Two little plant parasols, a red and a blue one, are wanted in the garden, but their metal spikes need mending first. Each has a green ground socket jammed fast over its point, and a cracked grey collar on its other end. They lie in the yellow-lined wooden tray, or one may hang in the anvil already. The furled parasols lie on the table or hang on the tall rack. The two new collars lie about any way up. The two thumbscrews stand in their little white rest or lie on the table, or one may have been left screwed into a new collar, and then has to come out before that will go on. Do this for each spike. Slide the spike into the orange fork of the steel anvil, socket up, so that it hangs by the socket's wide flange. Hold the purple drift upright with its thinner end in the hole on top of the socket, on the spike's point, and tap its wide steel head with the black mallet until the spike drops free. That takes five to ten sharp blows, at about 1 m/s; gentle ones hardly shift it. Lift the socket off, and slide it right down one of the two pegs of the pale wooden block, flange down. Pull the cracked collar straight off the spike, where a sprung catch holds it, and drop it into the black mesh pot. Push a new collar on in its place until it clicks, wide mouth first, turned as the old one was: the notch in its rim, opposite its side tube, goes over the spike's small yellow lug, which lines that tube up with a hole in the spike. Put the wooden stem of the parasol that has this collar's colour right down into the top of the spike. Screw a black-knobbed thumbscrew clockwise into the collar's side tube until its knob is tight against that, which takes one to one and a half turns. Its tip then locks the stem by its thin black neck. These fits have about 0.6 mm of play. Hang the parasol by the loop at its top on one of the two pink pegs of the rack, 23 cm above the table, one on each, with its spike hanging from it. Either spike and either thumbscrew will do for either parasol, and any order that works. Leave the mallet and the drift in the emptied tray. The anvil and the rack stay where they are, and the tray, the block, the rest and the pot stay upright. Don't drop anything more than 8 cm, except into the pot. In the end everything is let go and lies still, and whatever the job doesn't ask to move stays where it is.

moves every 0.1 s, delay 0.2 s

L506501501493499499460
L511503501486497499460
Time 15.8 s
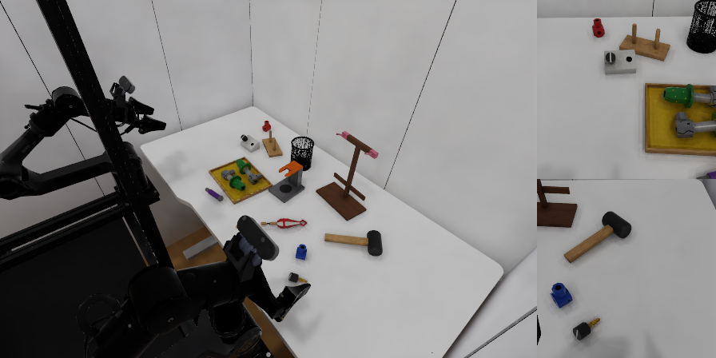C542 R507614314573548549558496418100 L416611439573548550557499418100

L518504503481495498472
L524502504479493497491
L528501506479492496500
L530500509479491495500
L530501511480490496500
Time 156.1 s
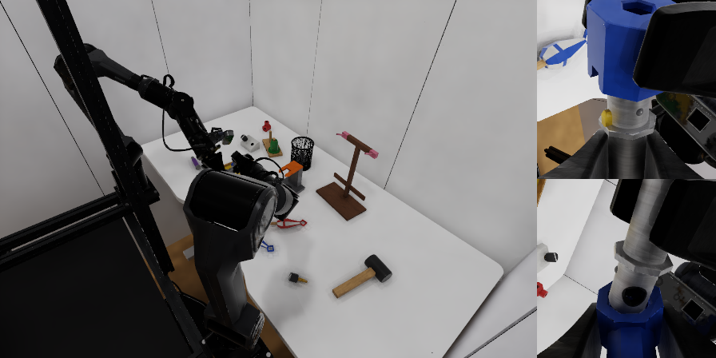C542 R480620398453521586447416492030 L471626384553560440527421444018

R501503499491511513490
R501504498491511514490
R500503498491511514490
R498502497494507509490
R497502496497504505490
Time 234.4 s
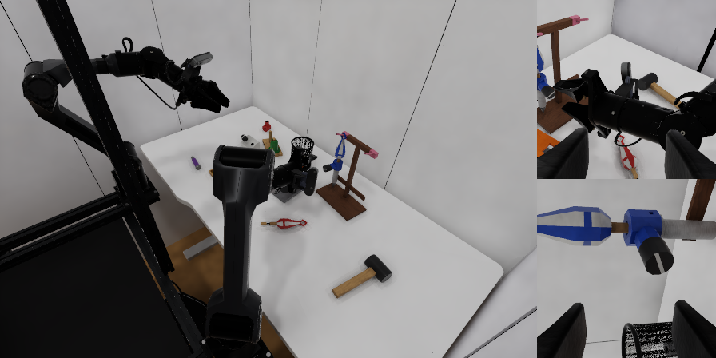C542 R535639418573523565491597476048 L471589416585534459462485409040

R481501501503494524500
R479503501503494524500
R477505502502494524500
R475506503501494523500
R473507504499493523500
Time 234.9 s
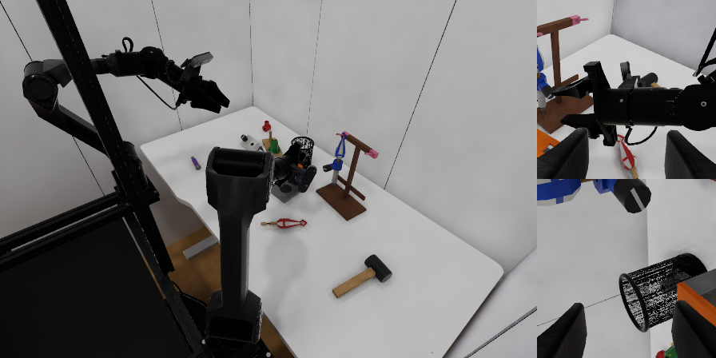C542 R525637420554540574461590480048 L471589416585534459462485409040

R471507505499493522500
R470507507499492522500
R469507509498492522500
R466508510497491521500
R463509510496491520500
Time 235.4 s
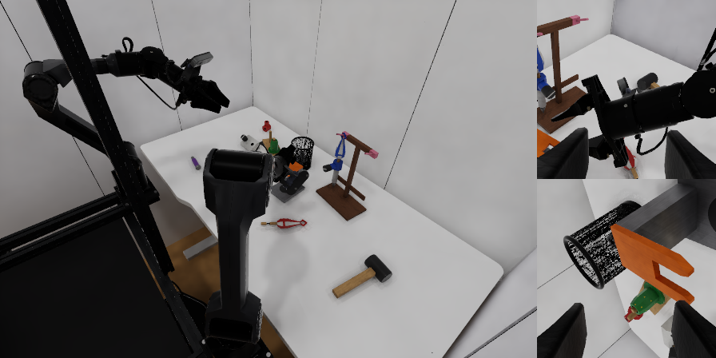C542 R513641421532555577439574472048 L471589416585534459462485409040

R463512508494491519500
R462517506492490519500
R461520504490490518500
R460521503489490518500
R462521500488490517500
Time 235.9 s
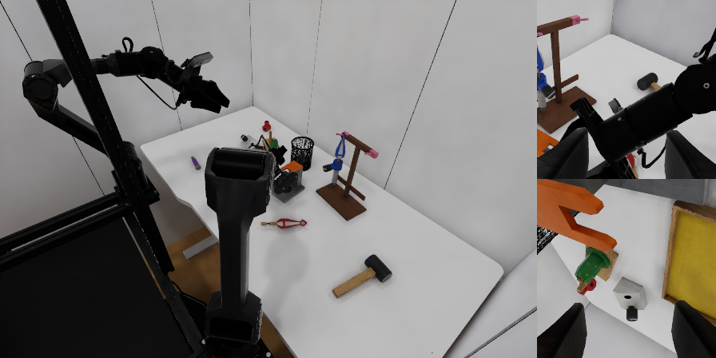C542 R499646423506567574426553459048 L471589416585534459462485409040

R466520498488492515500
R473515498490494511500
R478512497491495510500
R481510497492496509500
R483509497493497509500
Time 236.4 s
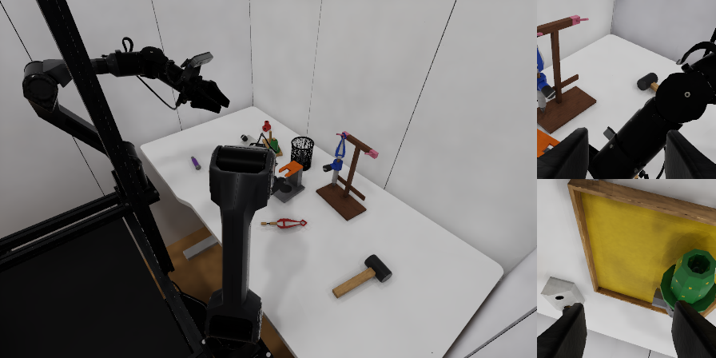C542 R486653423485576563424532444048 L471589416585534459462485409040

R485508497493498508500
R487507498494498507500
R490505499496499505500
R491504498496499505500
R490504498495499505500
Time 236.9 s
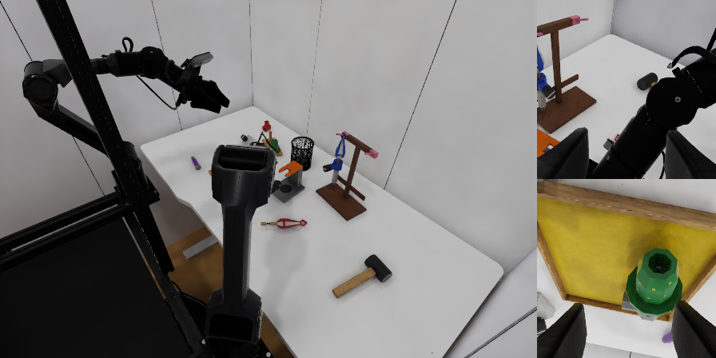C542 R481656421476579556424520438048 L471589416585534459462485409040

R489505498495499506500
R491504499496500505500
R493502500497500504500
R495501501498500503500
R496500501
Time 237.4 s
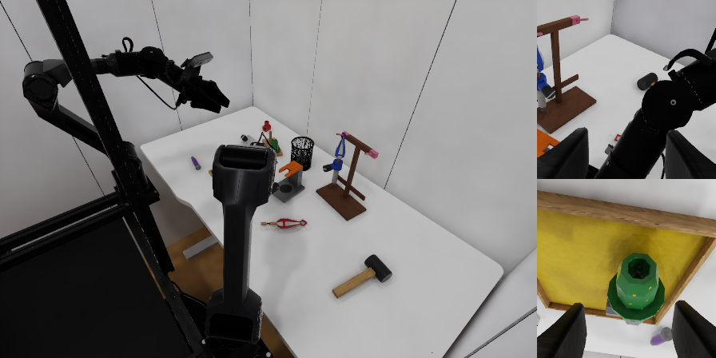C542 R479658420472581552424514436048 L471589416585534459462485409040

R496500501
R497500501
R497500501
R498500501
hold
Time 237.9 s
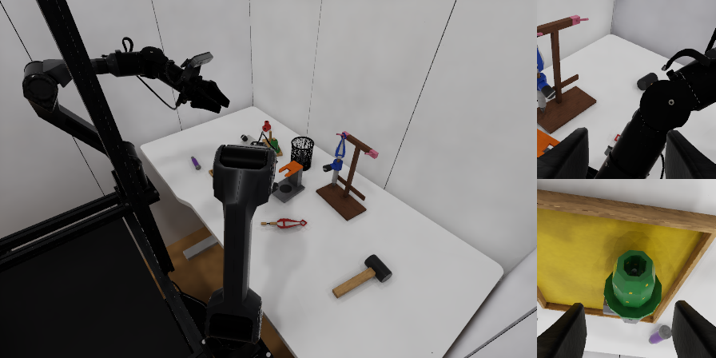C542 R478658420470581551424512436048 L471589416585534459462485409040

hold
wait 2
R498503502501500500509
R497506505501500500509
R494514509
R493518512500500500500
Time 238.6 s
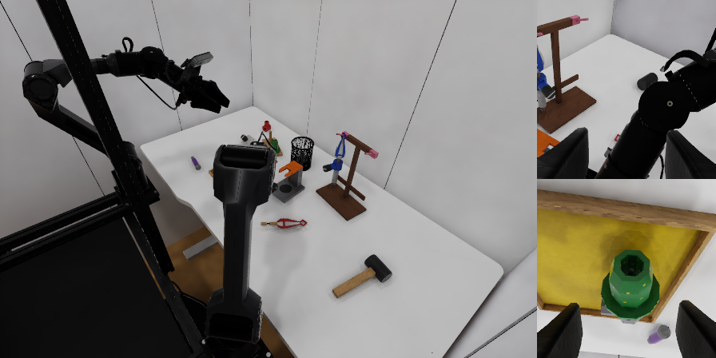C542 R478658420470581551424511436053 L471589416585534459462485409040

R494518514
R496514513
R498511511
R500508510
R500506509
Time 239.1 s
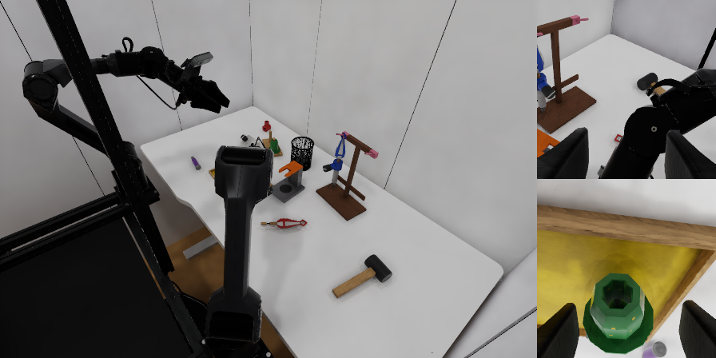C542 R474666423467581548424508435057 L471589416585534459462485409040

R501504508
R501505508
R501505508
R501505508
R501503506
